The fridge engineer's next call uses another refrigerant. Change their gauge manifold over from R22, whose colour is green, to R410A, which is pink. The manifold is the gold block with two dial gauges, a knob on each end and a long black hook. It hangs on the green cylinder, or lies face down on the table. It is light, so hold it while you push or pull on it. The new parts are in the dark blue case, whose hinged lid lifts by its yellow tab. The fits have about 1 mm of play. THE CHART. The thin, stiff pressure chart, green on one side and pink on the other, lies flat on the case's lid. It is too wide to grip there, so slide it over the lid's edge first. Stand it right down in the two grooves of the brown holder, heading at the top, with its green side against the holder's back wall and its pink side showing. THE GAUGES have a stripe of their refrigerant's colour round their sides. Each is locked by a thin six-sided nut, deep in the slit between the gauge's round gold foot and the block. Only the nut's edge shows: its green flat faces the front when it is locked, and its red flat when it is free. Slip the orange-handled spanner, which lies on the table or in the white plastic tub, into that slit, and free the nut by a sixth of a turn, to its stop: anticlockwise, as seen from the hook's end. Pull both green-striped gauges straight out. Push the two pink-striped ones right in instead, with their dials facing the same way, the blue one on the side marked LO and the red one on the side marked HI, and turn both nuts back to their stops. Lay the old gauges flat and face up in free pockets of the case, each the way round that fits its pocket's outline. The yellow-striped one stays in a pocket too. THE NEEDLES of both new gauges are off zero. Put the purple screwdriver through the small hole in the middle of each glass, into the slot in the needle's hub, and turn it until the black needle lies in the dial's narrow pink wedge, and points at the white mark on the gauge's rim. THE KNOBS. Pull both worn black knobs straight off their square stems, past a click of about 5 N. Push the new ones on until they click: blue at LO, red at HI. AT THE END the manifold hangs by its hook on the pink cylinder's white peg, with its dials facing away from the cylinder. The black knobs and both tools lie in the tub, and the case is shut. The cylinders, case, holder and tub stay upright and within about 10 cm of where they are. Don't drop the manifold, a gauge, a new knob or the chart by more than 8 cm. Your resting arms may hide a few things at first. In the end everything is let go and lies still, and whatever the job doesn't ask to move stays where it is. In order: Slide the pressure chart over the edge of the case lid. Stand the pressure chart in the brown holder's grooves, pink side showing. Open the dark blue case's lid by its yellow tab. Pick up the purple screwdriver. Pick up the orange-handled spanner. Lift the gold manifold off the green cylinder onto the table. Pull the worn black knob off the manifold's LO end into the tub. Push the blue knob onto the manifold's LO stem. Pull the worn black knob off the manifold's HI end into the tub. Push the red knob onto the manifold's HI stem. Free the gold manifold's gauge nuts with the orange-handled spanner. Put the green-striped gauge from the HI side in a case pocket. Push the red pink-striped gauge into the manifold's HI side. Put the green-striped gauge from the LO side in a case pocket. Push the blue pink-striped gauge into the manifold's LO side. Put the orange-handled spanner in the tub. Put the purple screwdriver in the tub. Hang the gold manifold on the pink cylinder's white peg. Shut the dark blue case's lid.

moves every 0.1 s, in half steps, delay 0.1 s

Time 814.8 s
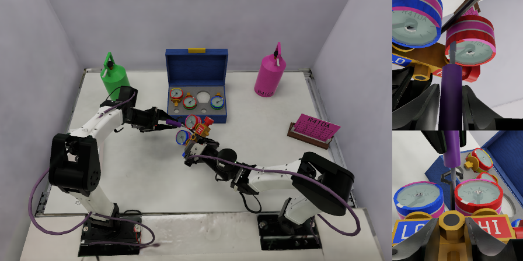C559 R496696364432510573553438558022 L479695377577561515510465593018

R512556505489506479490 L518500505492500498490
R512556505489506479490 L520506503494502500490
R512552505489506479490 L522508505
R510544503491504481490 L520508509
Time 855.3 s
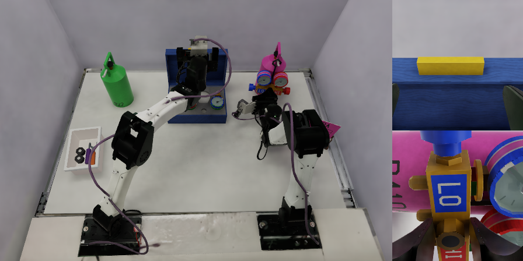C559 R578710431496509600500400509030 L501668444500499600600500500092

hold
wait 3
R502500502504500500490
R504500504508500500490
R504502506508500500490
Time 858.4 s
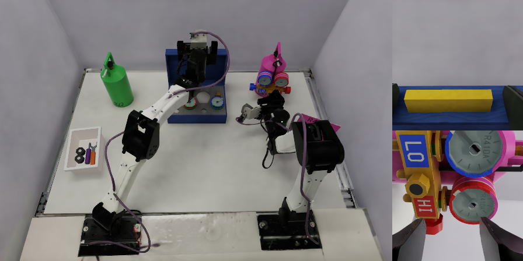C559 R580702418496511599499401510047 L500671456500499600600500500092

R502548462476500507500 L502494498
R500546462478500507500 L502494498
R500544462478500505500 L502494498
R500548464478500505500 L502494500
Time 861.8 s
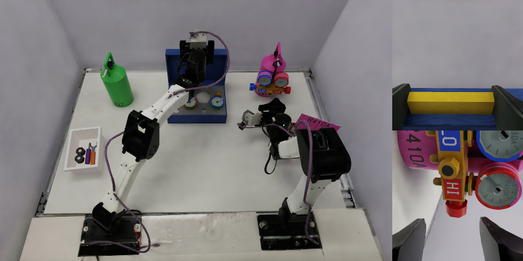C559 R580707411496522597502403522047 L500670456499498600600500501070

L502500500500502500495
L502502500498502500506
hold
L503502486494502500500
L505504472490502499500
L503506452482500501500
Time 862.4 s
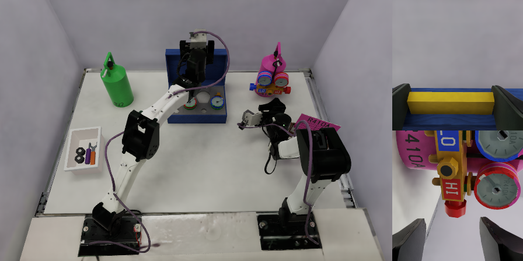C559 R580707411496522598502402522047 L500670456499498600600500501070

L500508434474500501500
L498512420470500502500
L499518412468498502500
L499524410468498502500
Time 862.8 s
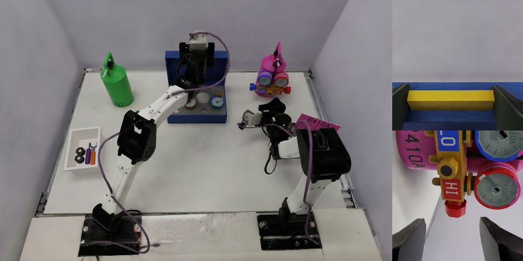C559 R580707411496522598502402522047 L500670450500504600600500500070

L497528410466498502500
L497536410466498502500
L497540410466498502500
L497546410466500504500
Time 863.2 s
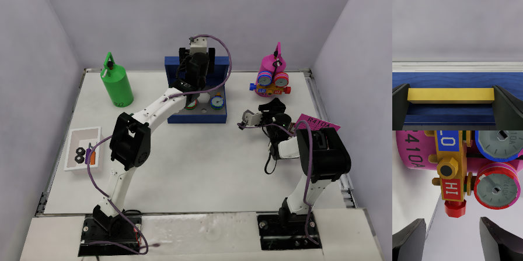C559 R580707411496522598502402522047 L500671440499515599600500501070

L497552410466500504500
L497558410466500504500
L497564410466500504500
L497570412464500504500
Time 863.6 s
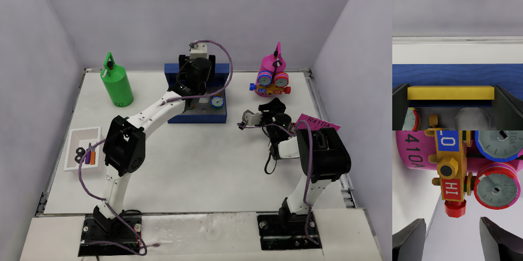C559 R580707411496522598502402522047 L500674430500525597600500500070

L497574412464500504500
L496580416464500504500
L496586416464500504500
L496592420464500504500
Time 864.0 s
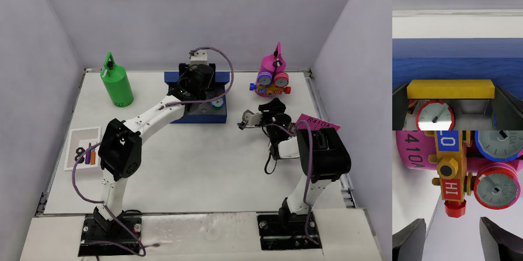C559 R580707411496522598502402522047 L500679421499534594600500501070

L496596422462500502500
L496602424462500504500
L496608426460502504500
L496614430460502504500
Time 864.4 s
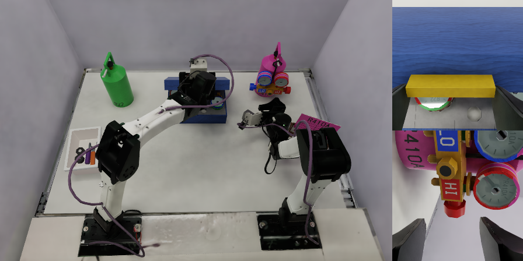C559 R580707411496521598502402522047 L500685414499542591600500501070

L498620434460502504500
L497626438460502502500
L497626444460502502500
L496612454464502502500
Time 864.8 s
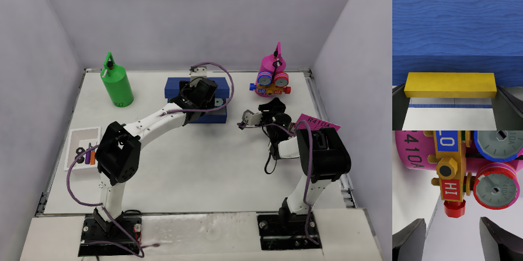C559 R580707411496521598502402522047 L500693409499551586600500501070

L498606462468502502500
L498602468470502502500
L497600472472502503500
L499594474474500503500
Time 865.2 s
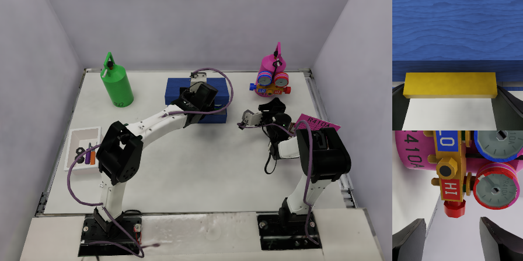C559 R580707411496521598502402522047 L500700405499559581600500500070

L501586480478500501500
L501576486482500501500
L503568490486500499500
L502560494488500499500
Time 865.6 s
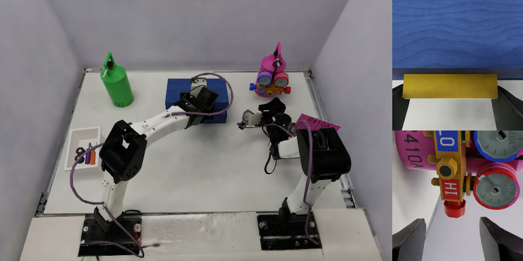C559 R580707411496521598502402522047 L500707403499564577600501501070

L502556498492500498500
L502552500494500498500
L502544500
L500536502
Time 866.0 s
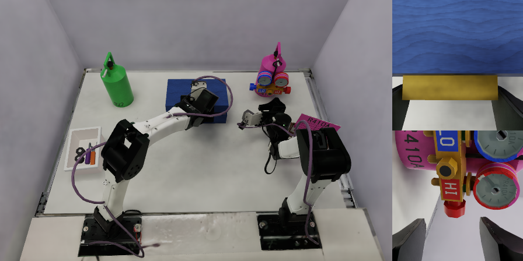C559 R580707411496521598502402522047 L500711402498566575600502501070

L500530504
L502528504
L502526504
L500526504
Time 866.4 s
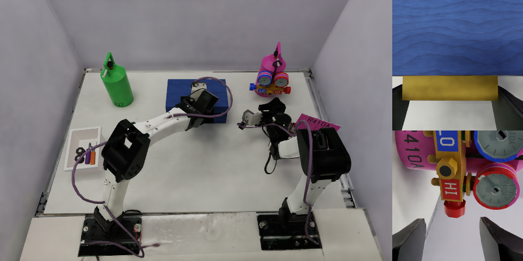C559 R580707411496521598502402522047 L500712402499567574600502500070

L500522504
L502514506
L502502506
L500492508
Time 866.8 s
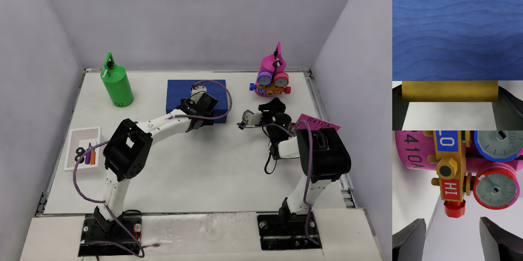C559 R580707411496521598502402522047 L500716401499568573600502500070

L500488508
L502488506
L502488506
L502488506
L502488506
L502490506
L502490506
L502490506
L502490506504500498523
L502490506502500498523
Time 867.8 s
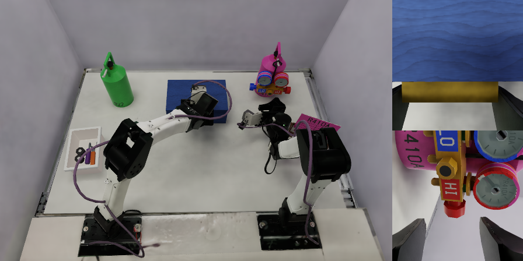C559 R580707411496521598502402521047 L500716402499568573600501500072

L500494500500500500518
L491502487496500508500
L489502487496498508500
L489502487496498508500
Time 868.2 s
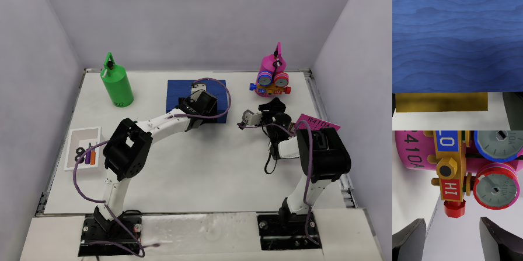C559 R580707411496521598502402521047 L502715404502566575600497500092

L489502487496498508500
L489504487495498510500
L487506487495498510500
L485496473496498508500
L486484459494498508500
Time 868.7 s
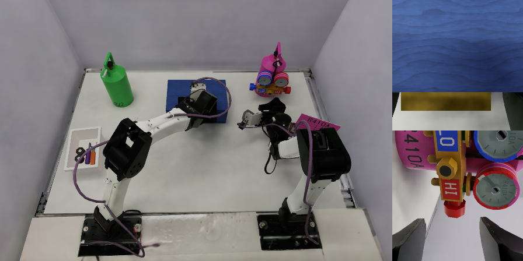C559 R580707411496521598502402521047 L501715404500567575600499501092

L487466445494500506500
L488450431494500506500
L488434421496498504500
L483430415494498506500
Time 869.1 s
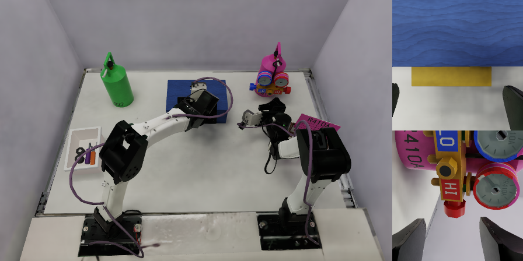C559 R580707411496521598502402521047 L500708399499567574600501500092

L488426417496498502500
L494422422496498500500
L495446446
L494470468
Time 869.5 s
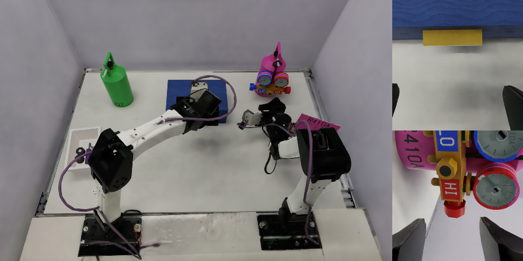C559 R580707411496521598502402521047 L501695388500567575600500499092

L489498481
L489512485496498504500
L493510490
L492508492
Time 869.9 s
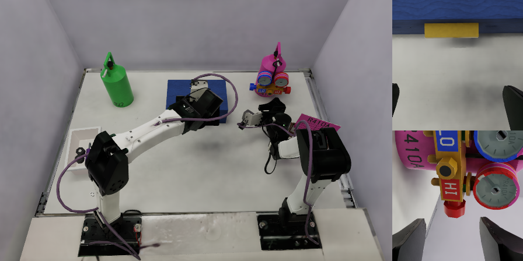C559 R580707411496521598502402521047 L501692386500567575600500500092

L494508494
L494506494
L498502496
hold
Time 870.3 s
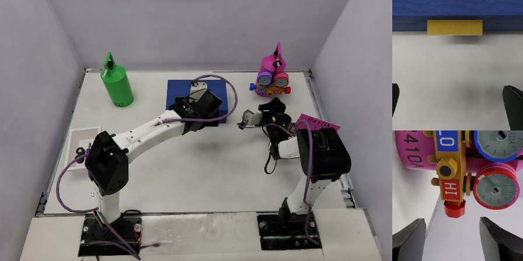C559 R580707411496521598502402521047 L500693386499567574600501500092

hold
hold
hold
hold
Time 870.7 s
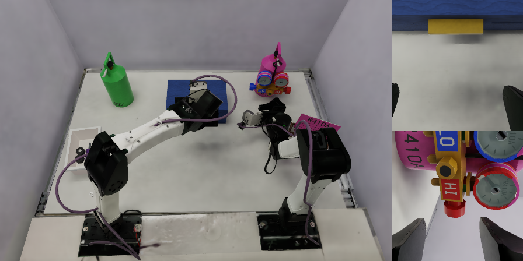C559 R580707411496521598502402521047 L500693385499567574600501501092

hold
hold
hold
hold
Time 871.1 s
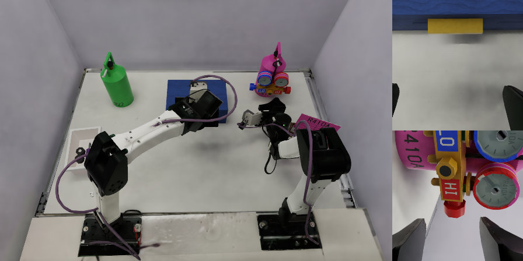C559 R580707411496521598502402521047 L500693385499567574600501500092

hold
hold
hold
hold
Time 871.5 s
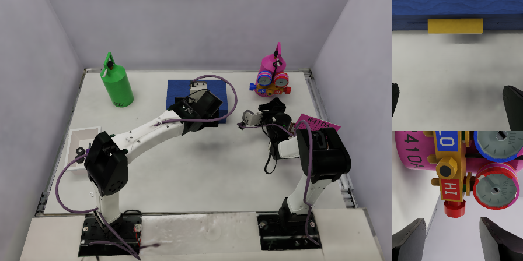C559 R580707411496521598502402521047 L500693385499567574600501500092

hold
hold
hold
hold
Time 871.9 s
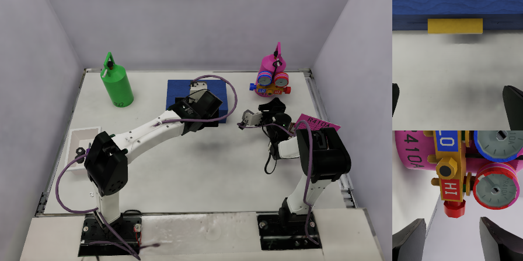C559 R580707411496521598502402521047 L500693385499567574600501500092

done
